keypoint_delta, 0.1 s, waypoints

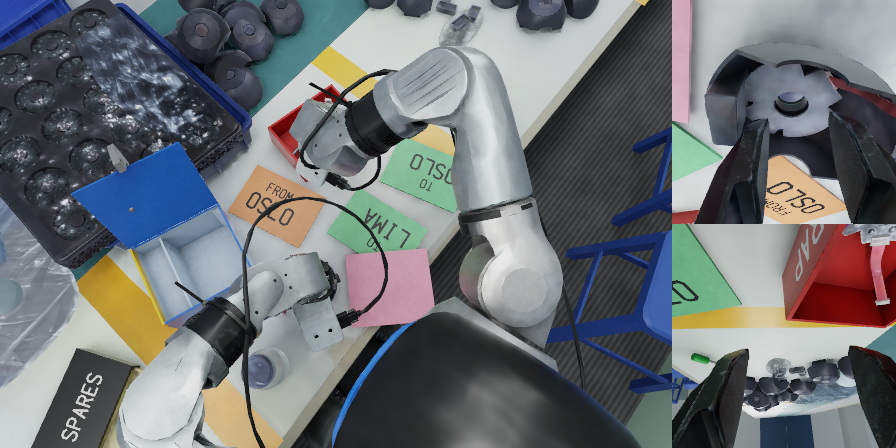R 29 590 352, 29 82 50, -81 -7 59, 55. L -48 649 111, -5 99 13, -92 1 -39, 30. Camera 690, 0 95 31, 100 0 0

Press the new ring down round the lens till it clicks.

R499500500506500497499500503 L505496503496500500504500503
